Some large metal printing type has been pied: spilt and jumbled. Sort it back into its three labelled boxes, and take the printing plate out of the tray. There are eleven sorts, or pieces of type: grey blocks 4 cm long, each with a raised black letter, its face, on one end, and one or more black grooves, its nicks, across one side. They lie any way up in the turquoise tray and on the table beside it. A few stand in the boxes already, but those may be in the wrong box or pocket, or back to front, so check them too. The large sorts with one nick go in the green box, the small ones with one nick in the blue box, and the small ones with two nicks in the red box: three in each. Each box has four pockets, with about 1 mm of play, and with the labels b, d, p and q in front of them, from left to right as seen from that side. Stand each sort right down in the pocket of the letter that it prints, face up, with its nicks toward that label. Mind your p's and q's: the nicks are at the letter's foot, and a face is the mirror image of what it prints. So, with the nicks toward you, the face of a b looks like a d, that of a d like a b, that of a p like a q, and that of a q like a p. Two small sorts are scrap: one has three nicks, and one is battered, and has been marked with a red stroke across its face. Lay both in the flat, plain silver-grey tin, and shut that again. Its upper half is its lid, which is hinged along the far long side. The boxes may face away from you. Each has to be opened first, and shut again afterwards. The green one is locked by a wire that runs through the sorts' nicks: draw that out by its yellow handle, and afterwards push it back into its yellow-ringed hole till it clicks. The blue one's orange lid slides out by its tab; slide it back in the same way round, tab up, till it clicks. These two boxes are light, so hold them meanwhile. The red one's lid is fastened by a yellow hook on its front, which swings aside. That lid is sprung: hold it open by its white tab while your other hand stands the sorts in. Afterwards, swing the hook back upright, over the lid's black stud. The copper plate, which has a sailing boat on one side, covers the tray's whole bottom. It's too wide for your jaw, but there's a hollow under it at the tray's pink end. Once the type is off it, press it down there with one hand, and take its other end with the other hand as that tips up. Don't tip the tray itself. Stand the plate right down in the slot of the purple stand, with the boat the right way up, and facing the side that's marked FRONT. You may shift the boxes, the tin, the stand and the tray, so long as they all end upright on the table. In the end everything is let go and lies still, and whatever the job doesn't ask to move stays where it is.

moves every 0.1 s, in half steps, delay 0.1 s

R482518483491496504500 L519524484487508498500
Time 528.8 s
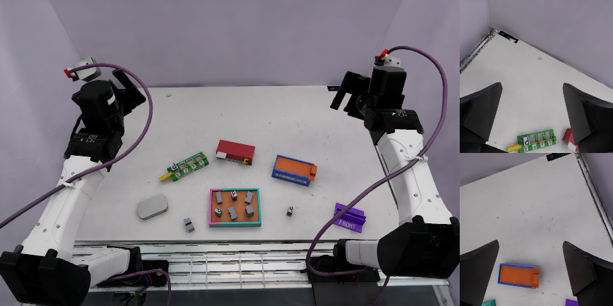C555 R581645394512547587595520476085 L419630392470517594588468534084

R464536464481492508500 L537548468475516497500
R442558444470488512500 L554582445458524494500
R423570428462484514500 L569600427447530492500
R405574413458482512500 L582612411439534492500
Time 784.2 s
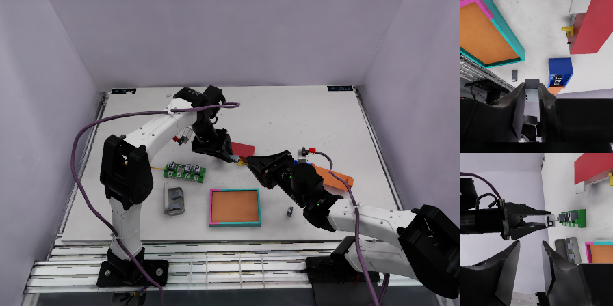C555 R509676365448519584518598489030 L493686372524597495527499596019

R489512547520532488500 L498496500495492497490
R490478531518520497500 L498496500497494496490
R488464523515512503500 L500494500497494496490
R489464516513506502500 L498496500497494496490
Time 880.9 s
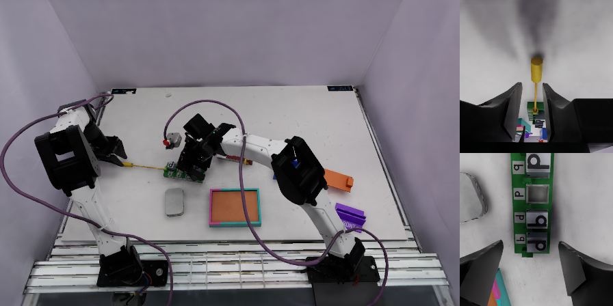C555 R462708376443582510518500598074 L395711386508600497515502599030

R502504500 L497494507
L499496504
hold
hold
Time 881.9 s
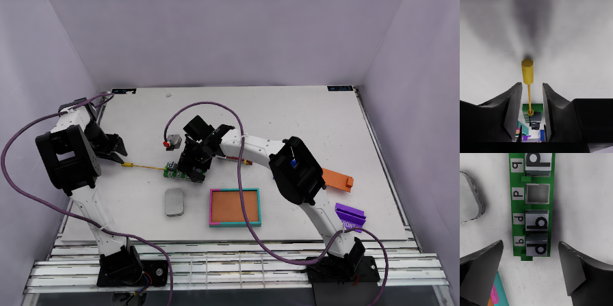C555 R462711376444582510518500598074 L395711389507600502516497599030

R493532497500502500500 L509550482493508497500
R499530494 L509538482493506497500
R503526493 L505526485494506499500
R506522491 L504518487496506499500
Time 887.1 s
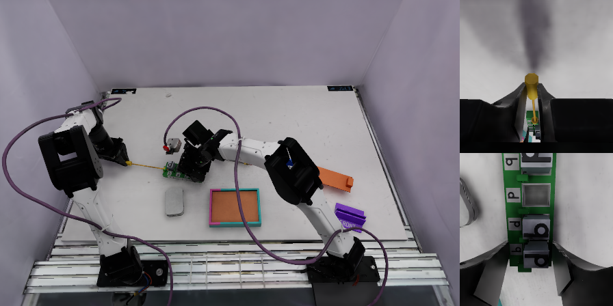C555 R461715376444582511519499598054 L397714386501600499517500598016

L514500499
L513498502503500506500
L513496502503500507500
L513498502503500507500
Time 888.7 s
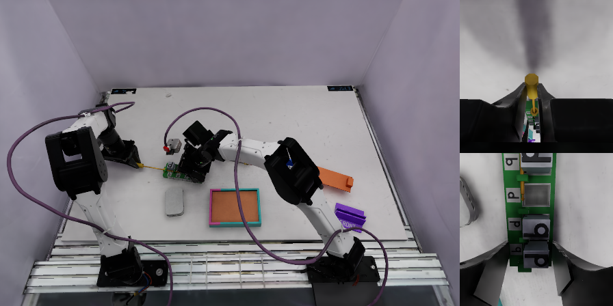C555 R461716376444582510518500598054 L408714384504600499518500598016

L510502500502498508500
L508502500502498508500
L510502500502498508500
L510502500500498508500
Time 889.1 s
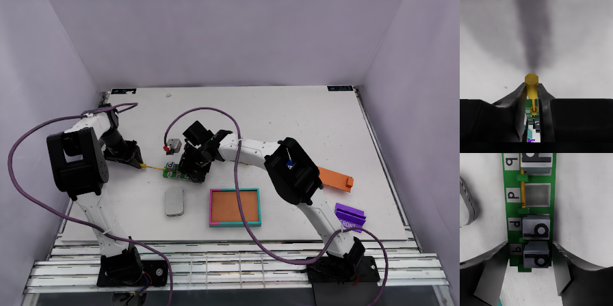C555 R461716376444582511518500598054 L410714384504600500518499598016

L514504499500500508500
L518504499500500508500
L518504499499500506500
L518504499
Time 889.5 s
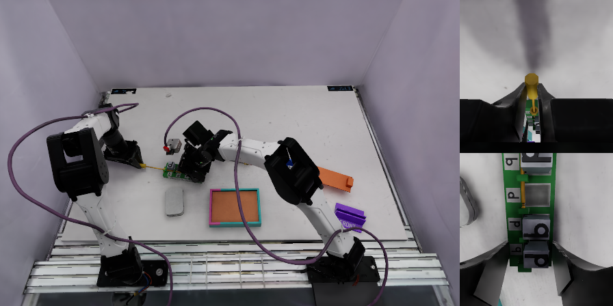C555 R461716376444582511518500598054 L410714384502600501518499598016

L518504499
L518504499
L518504499
L516504499
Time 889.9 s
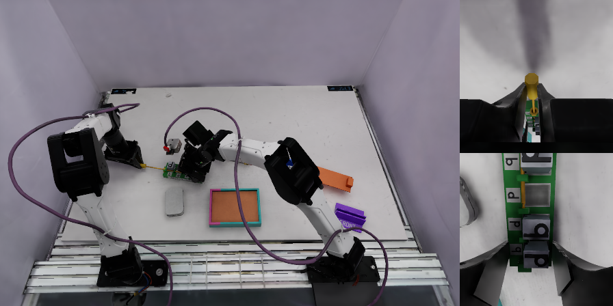C555 R461716376444582511519500598054 L412714383501600500518500598016

hold
L480500502501496506500
L480500502501496506500
L480500502501496506500
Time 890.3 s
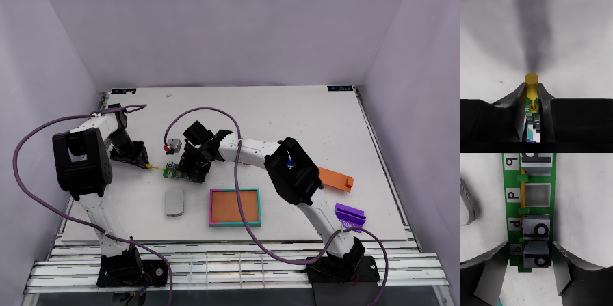C555 R461716376444582511519500598054 L415714383502600499520500598016

L482500501
L484500503
L490500502
L494500503
L498500502
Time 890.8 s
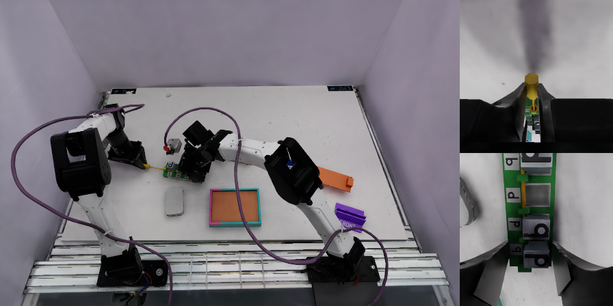C555 R461716376444582511519500598054 L414714383501600499518500598016

L498502502
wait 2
L507502503
L516502501502498502500
L532502498
L546504495
L562504494500498500490
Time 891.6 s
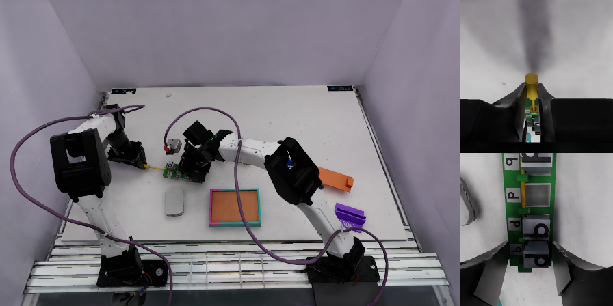C555 R461716376444582511518500598054 L414714383500600500517500599016

L570506494
L562504492
L551504492499498496490
L536502495
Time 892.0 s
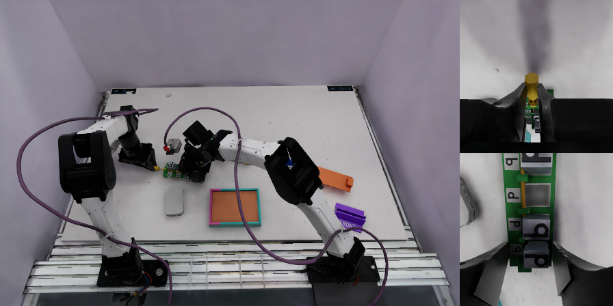C555 R461716376444582511518500598054 L423715381499600500517500598016

L532502498
L532502496
L532502496
L536504497
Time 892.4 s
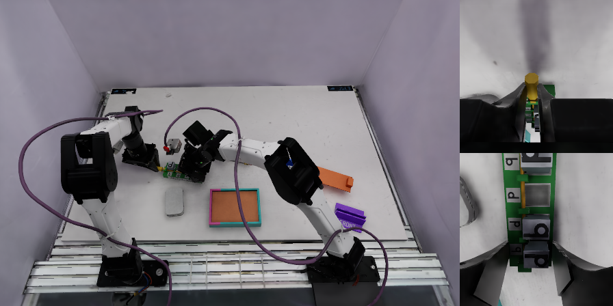C555 R461716376444582511518500598054 L426714381498600500517500599016

L542504496499500494490
L542504494498502492490
L540504494498502492490
L541504492498502492490
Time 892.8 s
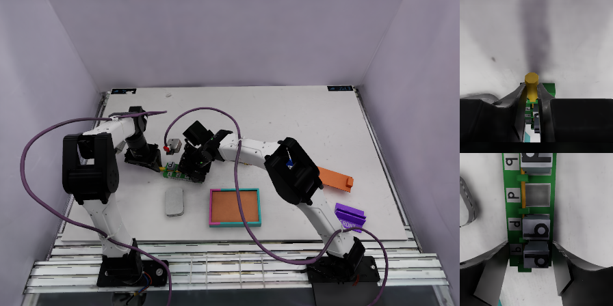C555 R461716376444582511518500598054 L427714380496600501517500599016

L542504494496502491490
L540504494496502491490
L540504494496502489490
L540504496498502488490
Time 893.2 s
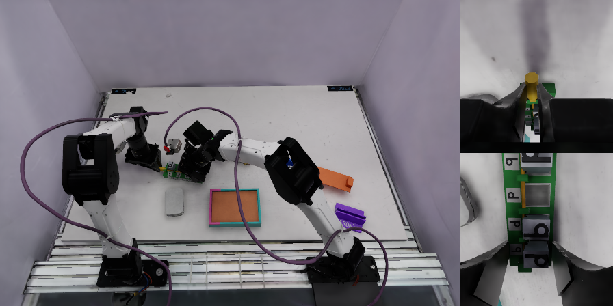C555 R461716376444582511518500598054 L428714380494600501517500599015

L540504496498502488490
L540504496497502486490
L540504494497502486490
L540504494497502486490
L538504495497502486490
L538504495495502487490
L536504495495502487490
L536504495495502487490
L536504495495502487490
L536504495495502487490
L536504495495502487490
L535504493495502487490
L535504493495502487490
L535504493495502487490
L536504495495502487490
L536504495495502487490
L536504495495502487490
L535504493495502487490
L535504493495502487490
L536504495495502487490
L535504493495502487490
R500494500 L522502500497502486490
R500488500 L507500505499502486490
R500490500 L503502504497502486490
R500490500 L500504500495502487490
R500490500500500500521 L504504501495502487515
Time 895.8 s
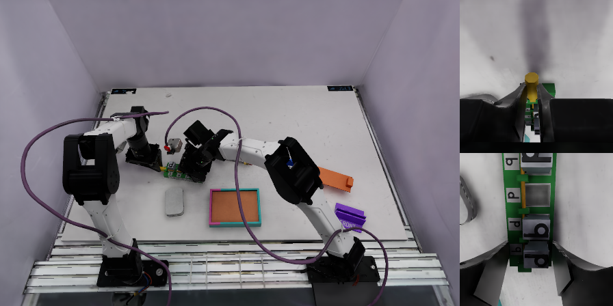C555 R462716376444582510519500598054 L428714381494600502517499599015

R500490498500500500521 L504504501496502489515
R502490498500500500520 L506504501496502489514
R501492496 L500506500497504493500
R503494493 L498506500497504494500
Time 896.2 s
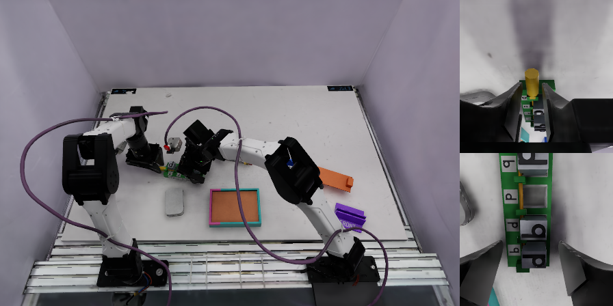C555 R461715377444582512519499598074 L429714381498600502517499599029

R503496493 L496506499495504495500
R505500493 L496506499495504497500
R507502493 L496508501
R506504491 L498508500
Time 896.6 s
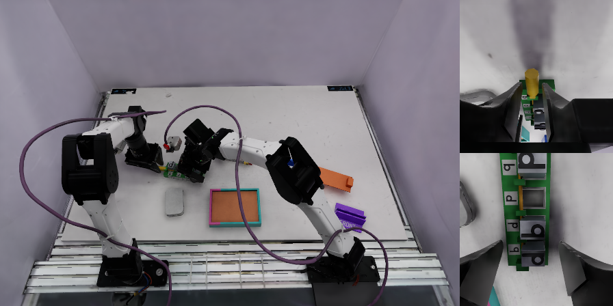C555 R461714377443582513519498598074 L429714381500600502517499599029

R508506490495500495500 L500508492494502499500
R510508488495498495500 L501502485494500499500
R519490494493500495500 L500478482494500499500
R528472499495502495500 L502456477494500499500
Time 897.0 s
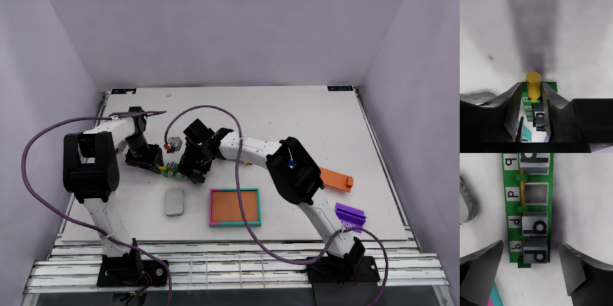C555 R462714376445583511519499598074 L429715380500600499519501598029

R527428501498500502500 L514420489499514496500
R518390500504498509500 L527390503509528492500
R555392499507502513500 L562382512520558486509
R593410496507506513500 L590386513531584480509
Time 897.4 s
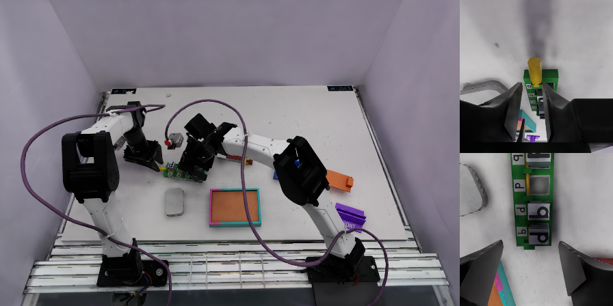C555 R465704375444582512519499598074 L430708380502600497525502597031

R644460486502510508500 L631420501533612473517
R668500485499512506500 L653450492533630471511
R673526487499512506480 L660462493539640470518
R670534483499510506480 L661462501547644468511
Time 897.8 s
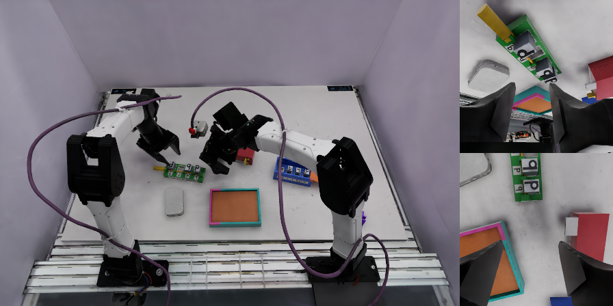C555 R486691372441579518527498596071 L447698380515599504568487572050

R661528481502508508465 L663468511555646467518
R659522477502506510479 L664476515559646466511
R658522475502504510468 L665484512561644466518
R659526471500502510482 L665486512562644463511
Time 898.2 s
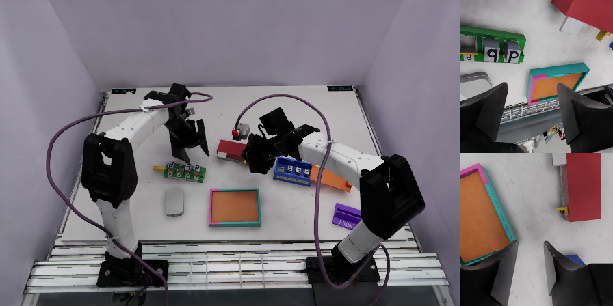C555 R515692370441577524536499593033 L471693380534594507594466508070

R659530467498502509478 L668482514568642460513
R659536459494500509490 L668478514571640458506
R657538451491500508486 L669476510574638453500
R655538447492498510493 L671474507576638451500
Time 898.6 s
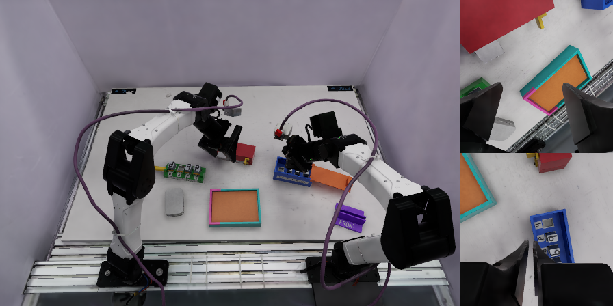C555 R542690369440572535546495589005 L494693380551586502569460440084

R652538446490498510500 L675472509579632446500
R648536446489498514500 L678470512581626443500
R645534447489500516500 L667486510571606445500
R639526452490502520500 L657502510563590449500
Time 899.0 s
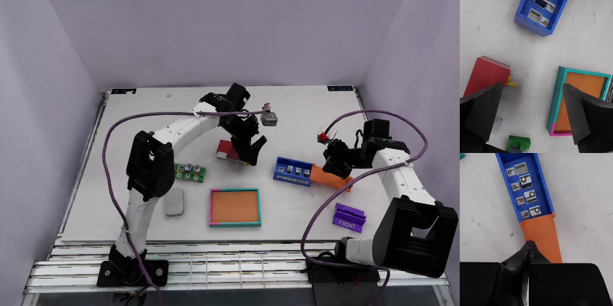C555 R571691366444571542555495583000 L517692381566575491512478403084

R639518469496504519500 L618536499542562463500
R637516481500508518500 L586560489524540475500
R593538488500504520500 L557554487513522483500
R551560490496502521500 L542542488506514487500
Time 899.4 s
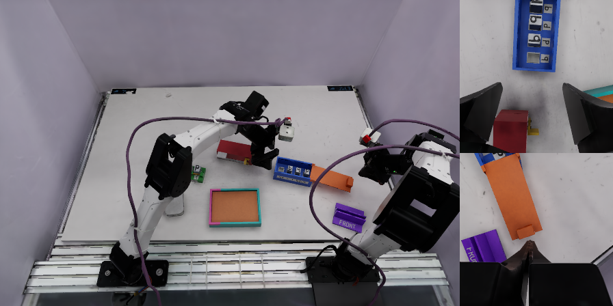C555 R599691363448571548564495577000 L532699381571568484481496402084

R498570490494496524500 L533522490504508487500
R471566496492494524500 L529508492502508487500
R466552494494496522500 L524500489502506487500
R468546492494496520500 L524496487500506490500
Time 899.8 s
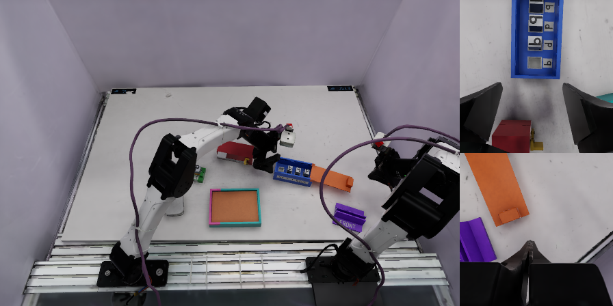C555 R605696363447570549565496576000 L534703381572568483478499402084

R468538492494496520500 L522498488500506490500
R468536492494496520500 L520496486498506490500
R467536490492496520500 L518498486498506492500
R467536490492496520500 L512498489499504494500
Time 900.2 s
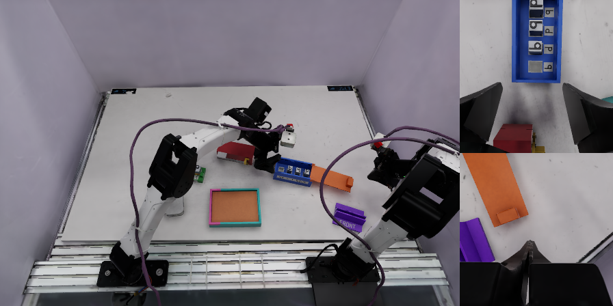C555 R605697363447569549565496576000 L535703381573566483477500403084

R471532489491498518500 L507498495
R480520494496498513500
R491504498
L498494502
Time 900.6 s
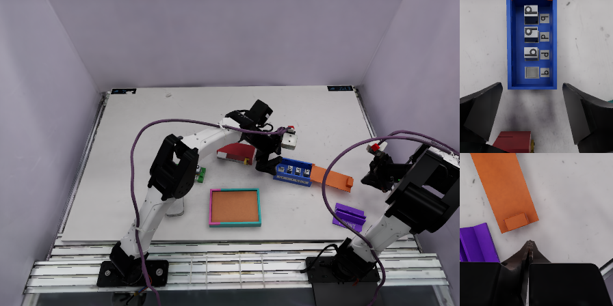C555 R601702362441566546564503577000 L537704380574564481475500403084

L496494503
L496494503
L498494502
L498494502
L498496502
L498494502
L498496502
L498494502
L498496502
L498496500
L500496500
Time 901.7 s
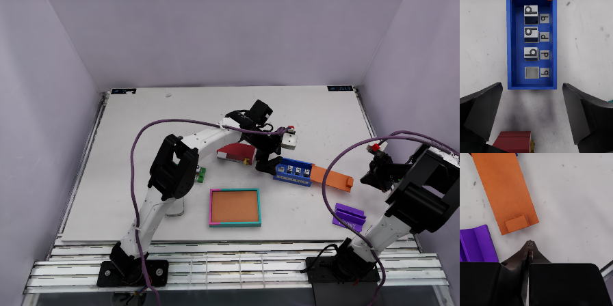C555 R601701362440565546563503577000 L537704379574564481475500403084

L500494500
L500496502
L500494502
L500494502
L500494502
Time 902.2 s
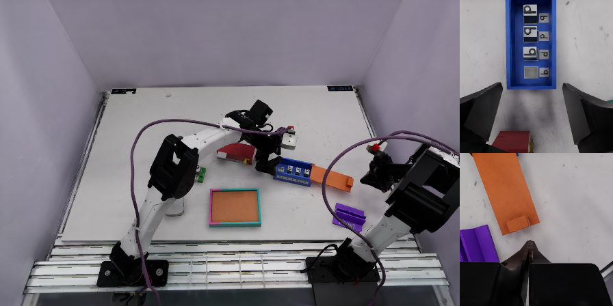C555 R601701362440565546563503577000 L537704379574564481475499403084

R504508499500502498500 L507506505
R506518497501502496500 L516516507504498497500
R497530494500500498500 L517528505
R489542496 L517540503502498500500
R494532501 L512544498
R501526504 L507546493
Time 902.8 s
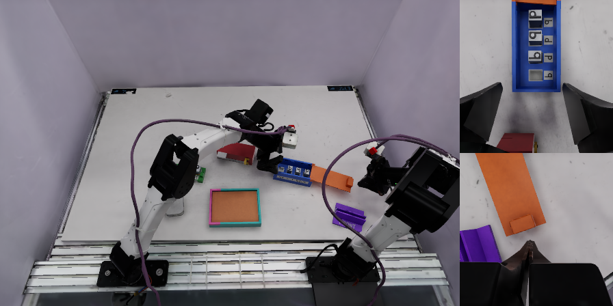C555 R599705360439565545563505577000 L538703381576563482475502403084

R505520507 L501548494495498507500
R503516506 L499548494495498507500
R501514504 L497548496495498507500
R503510504 L497548496495498507500
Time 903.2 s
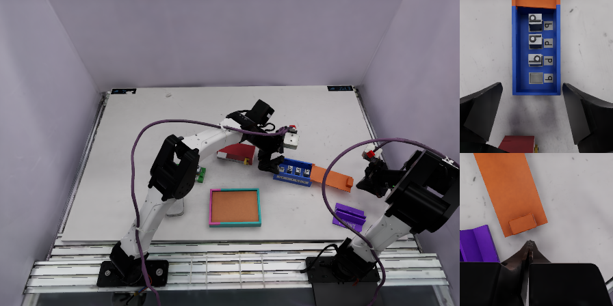C555 R599707360440565546563503577000 L539703380576562482475503403084

R503508506 L497546494495498507500
R503508504 L497538494495498507500
R503508504 L499520496
R501508504 L502502502502500500460
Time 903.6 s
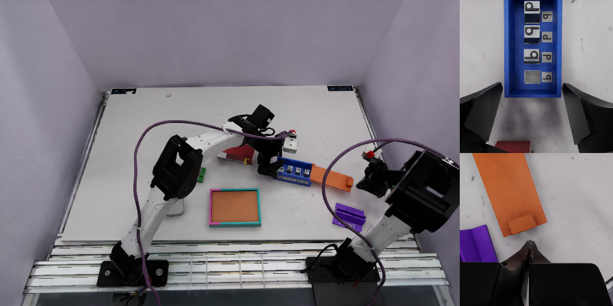C555 R599707361440565547563503577000 L539709379574565481476499403084

R500506502 L503490504502500498460
L503490504502500498460
L501490504502500498460
L501490504502500498460
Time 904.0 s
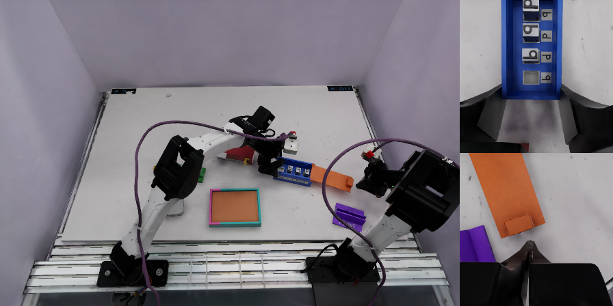C555 R599708361441566547564502577000 L539710379574565481476499403066

L500490502502500498460
L503490504
L503488506503500495490
L503494506503500495490
L501500506505500495490
L499508504
L496512503
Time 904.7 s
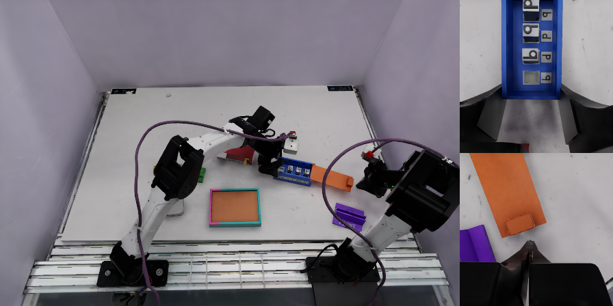C555 R599708361441566546564503577000 L539710379574565482477499403066

L494518503
L494520501
L492526500502502502490
L490532500
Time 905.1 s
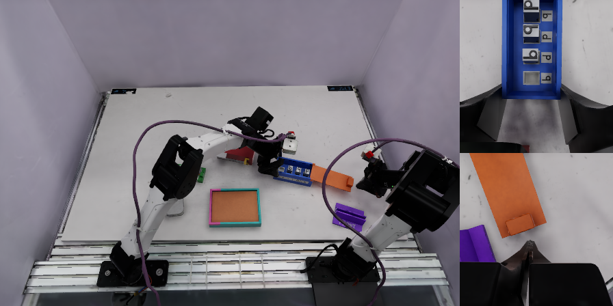C555 R599708361441566546564503577000 L539710379576563482477500403066

L488534500
L487534498
L489534498501500506490
L488534500502500508490
